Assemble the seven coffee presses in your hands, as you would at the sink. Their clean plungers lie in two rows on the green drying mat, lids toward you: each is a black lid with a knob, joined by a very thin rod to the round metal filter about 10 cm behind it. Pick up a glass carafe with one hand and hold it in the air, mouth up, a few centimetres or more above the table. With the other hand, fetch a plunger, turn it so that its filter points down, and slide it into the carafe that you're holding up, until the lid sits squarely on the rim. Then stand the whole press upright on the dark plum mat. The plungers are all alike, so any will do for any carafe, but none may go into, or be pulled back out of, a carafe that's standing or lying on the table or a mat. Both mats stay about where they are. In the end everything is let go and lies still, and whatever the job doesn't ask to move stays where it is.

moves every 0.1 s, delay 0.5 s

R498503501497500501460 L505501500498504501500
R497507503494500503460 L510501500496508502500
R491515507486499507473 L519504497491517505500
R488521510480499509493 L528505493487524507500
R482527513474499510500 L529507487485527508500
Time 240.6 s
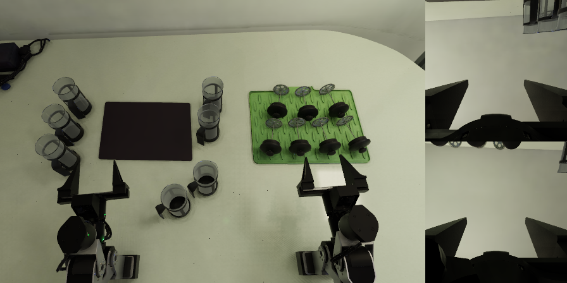C565 R568665313494506600400503494088 L419664308488499599401494488088

R480531514470501512500 L533508483485531507500
R477534515469502512500 L531510481486532505500
R477534515469502511500 L531511480486533504500
R476534515469503510500 L530513479485534502500
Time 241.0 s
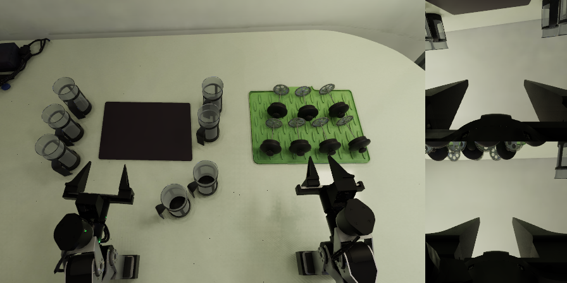C565 R565670315492521597400493493048 L428668307513511598402488515088

R475533516469503510500 L531513478485536500500
R476530515473503509500 L528512479484534499500
R479527514476504508500 L527512479485533498500
R485519509483502506500 L519507485488524498500
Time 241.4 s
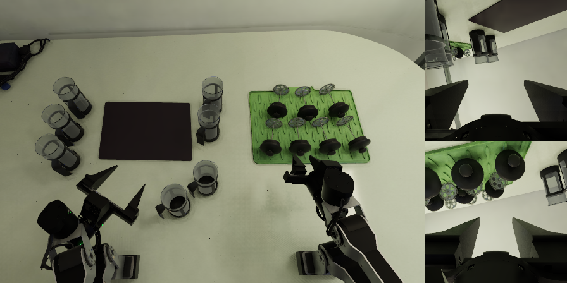C565 R557683320488555582403475502048 L443672299555531578423483561088

R490512507489501503500 L512505490491515498500
R496505504495501501500 L505502497496507499500
R499502502 L502500500498502500500
hold
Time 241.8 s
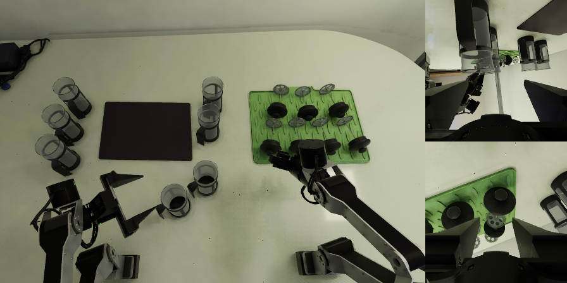C565 R549694325483578560407467517048 L454676291580541544456490589088

L500498501
L500498501
L500498502
hold
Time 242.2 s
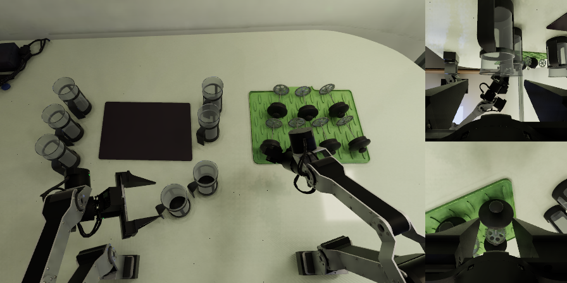C565 R545698327481584550409466522048 L458678288587543524474500596088

hold
hold
hold
R499503501 L503506501
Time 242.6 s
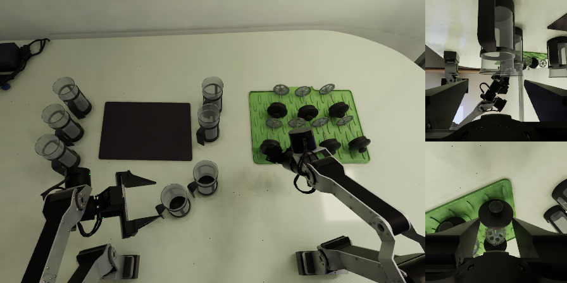C565 R545698327481585550409466522048 L458678288587543523474500597088

R499506503 L506512501
R498513507 L512525500
R496519510 L517536500
R496523510 L520543499
R496524510 L521545498
R497520507 L517540496498502500500
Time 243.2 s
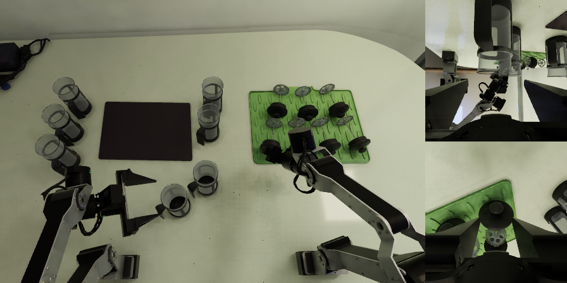C565 R545699327481585549409466523048 L459679289587542525473500596088

R497516505 L514535494496502500500
R498510504 L509526494496501500500
R498507503 L506520494496501501500
R499504502 L503513495497500501500
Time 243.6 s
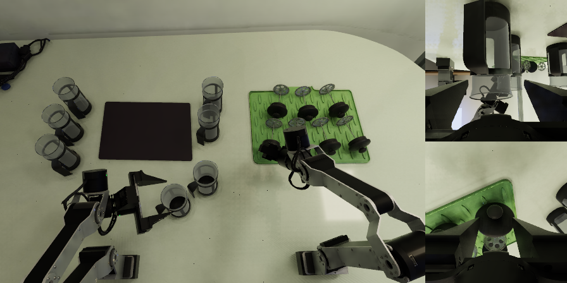C565 R543705332481584550409466523048 L466692292587541526473497596088

R499502501 L501508497
R499500501500500500460 L500505497498500501460
R499500501500500500460 L499503497499500501460
R499499501500500500465 L499502498499500500460
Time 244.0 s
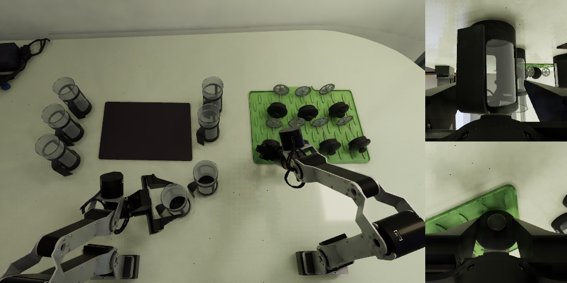C565 R543710333481585549409466523048 L470700292588541525474498597088

R500499500500500500475 L499502498499500500460
R500491500500500500474 L499501498499500500460
R499483500500500500474 L500500498499500500460
R489466496496501504490 L500499498
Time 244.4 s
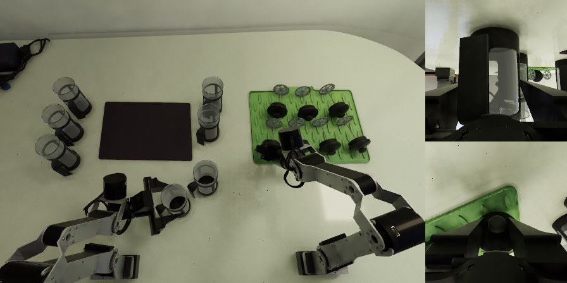C565 R543711334481585549409466523030 L470702292588542524474499597071

R478453494493502507490 L500498499
R465443490489502510490 L499496499
R459440486486503512490 L500493500
R456441484484502513490 L500490501
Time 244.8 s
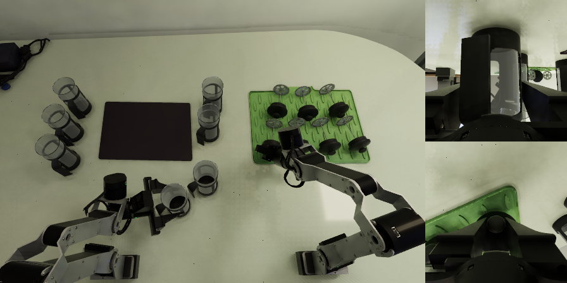C565 R543709333481586547409467524026 L471702292588542524474499597068

R456441484484502513490 L500488503
R455443483483503513490 L500484505503500499490
R455446481482503512490 L499482505503499499490
R455447480481503512490 L499481505504498499490
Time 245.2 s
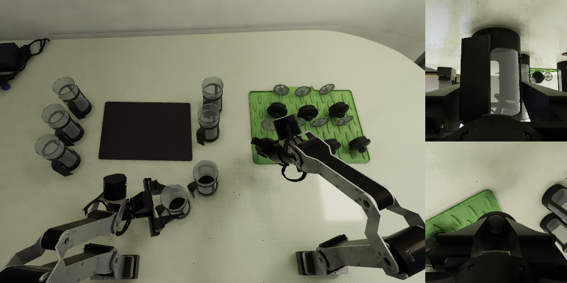C565 R532693326473591530414463536026 L470702290587543522474502597068

R455447480481503512490 L500481506504498499490
R455448480481503511490 L501482506504499499490
R454449479480502511490 L501482506504499499490
R454451478479502512490 L501484505503499499490
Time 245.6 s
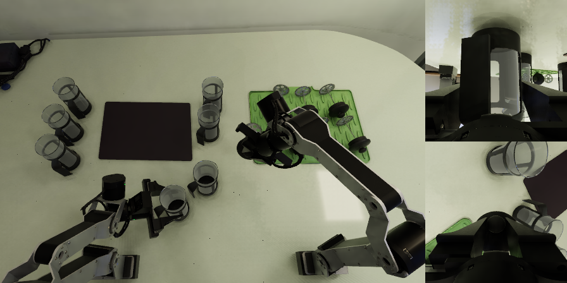C565 R515672316459591507423461550026 L470699289587544522474504596068

R453453478479502512490 L502485505503500499490
R451461476477501510490 L502487505503500499490
R449469475475500509490 L502488504503500499490
R452485478476499507490 L502490503503500500490
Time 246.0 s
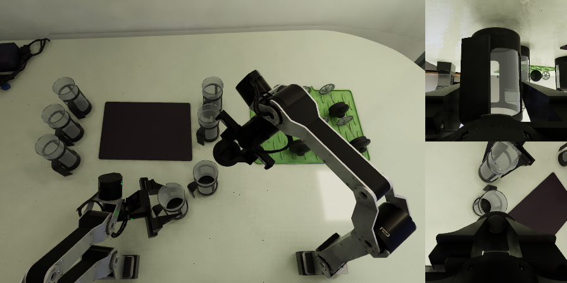C565 R498653306446582482431469565026 L469695290586544524471503596068

R457497481479499505490 L502490504
R471503488486499502490 L502490504503500499490
R483504493492498501490 L502491504503500499490
R493501498496499501490 L501493503
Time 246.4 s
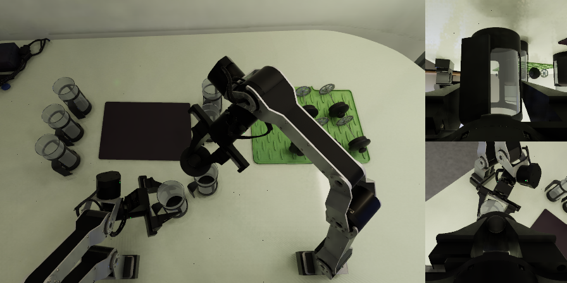C565 R481639296436567462436482575026 L470692290586544525471503596068

R498499500 L501494503
R499498500 L501494503
R500497499 L501494503
R500498499 L501495502
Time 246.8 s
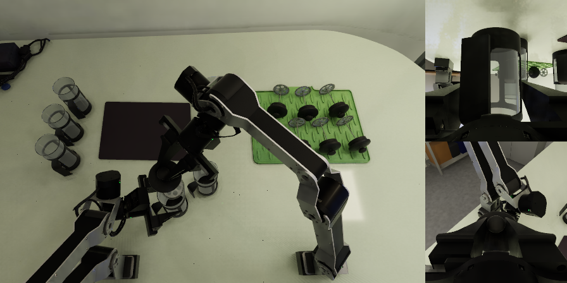C565 R467638289434552445436500577026 L470691291586544526470502595068

L501497501
L501498501
hold
hold
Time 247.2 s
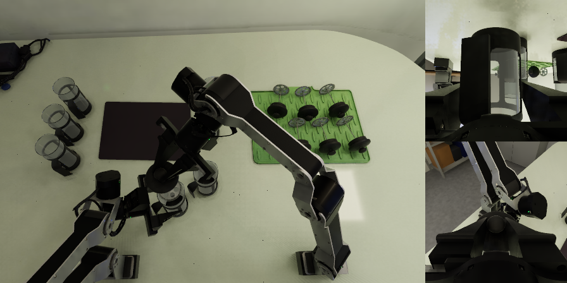C565 R466638289434551444435501576026 L470691291586544526470502595068

hold
hold
R503501500
R505504499
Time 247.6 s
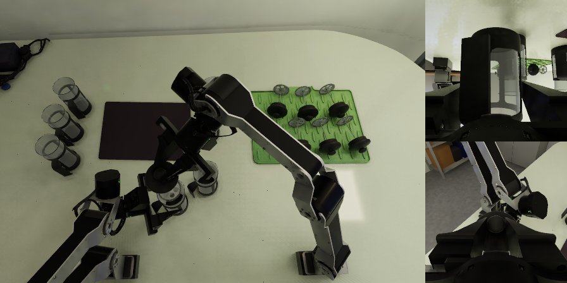C565 R466638289434550444435501576026 L470689291586543527470500595068

R504509500
R502512501
R501515502
R501515501
R502516501
R502516501
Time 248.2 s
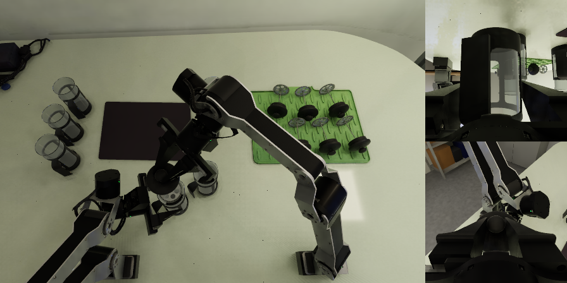C565 R467639288434550443435501576026 L470689291586543527470500596068

R502511501
R502504502
R501500502
R501500502
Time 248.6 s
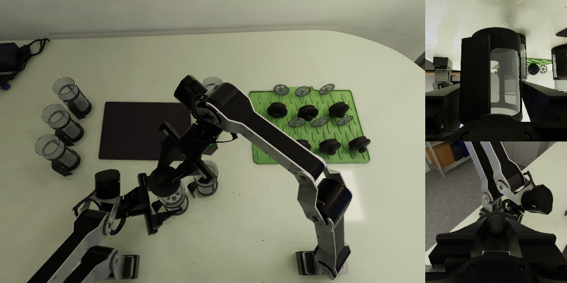C565 R467644288434550443435501576026 L470689291586543527470500596068

R501500502
R501500502
R501500502
hold
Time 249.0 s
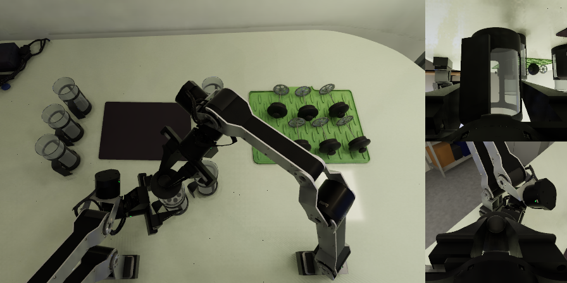C565 R467647288435550443435502576026 L470689291586543527470500596068

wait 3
R500509500
R500519500501500501490
R501533500
R502543499
R502542499
R502537498
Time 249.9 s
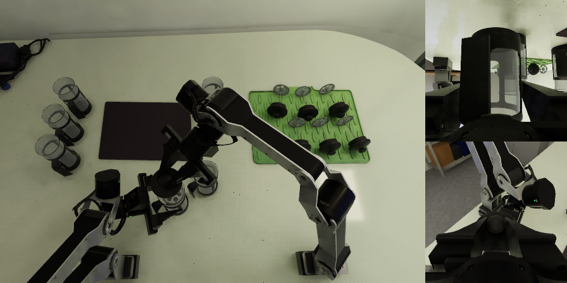C565 R467648288434550444435501576026 L470689291586543527470500596068

R501527499499500500490
R500521499
R500513500
R500508500
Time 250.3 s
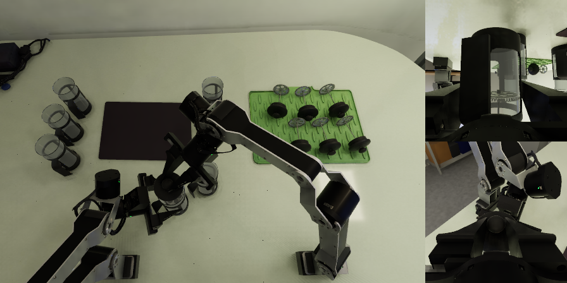C565 R467659289433550444435499576026 L470689291586543527470500596068

R500504500499500499522
R500502500499500499522
R504497503499501499519
R509492507
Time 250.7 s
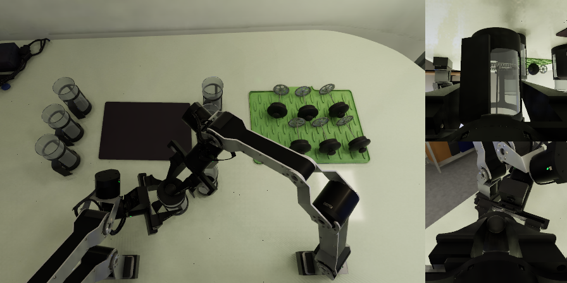C565 R467668288433549444435499576026 L470689291586543527470500596068

R520488514503500499500
R528486518507499499500
R542498520514499496500 L495500505500497500490
R553511520521498495500 L490501511500494500490
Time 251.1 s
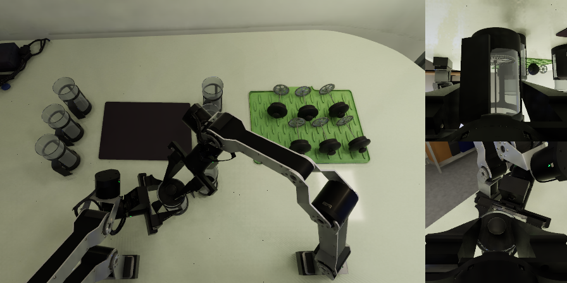C565 R468668288433549444435500576045 L470689291586543527470500596068

R560519518523497493500 L482501530500487500490
R562522516522496492500 L477501545500481500490
R561523515522496492500 L479501559500478500490
R561524515523496492500 L483502564500478500490
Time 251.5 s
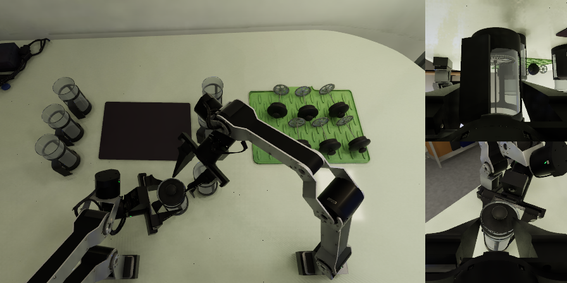C565 R478665295435556448434492575047 L470689292586543527470500595068

R561525514523496492500 L489503567500479500490
R561526514523496491500 L493503568499479500490
R562526514523496491500 L498504567500480501490
R561525514522496491500 L500504567500480501490
